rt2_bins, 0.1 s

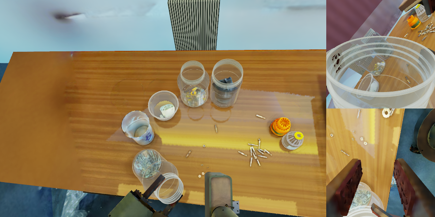R 345 -40 148, 22 16 -96, -97 -11 -24, 29. L 354 64 167, 84 -53 -6, -39 -54 -74, 71. Camera 325 -27 800, 36 21 -91, 16 -97 -16

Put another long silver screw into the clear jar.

0 129 116 117 122 139 106 167 128 128 128 128 128 128 83
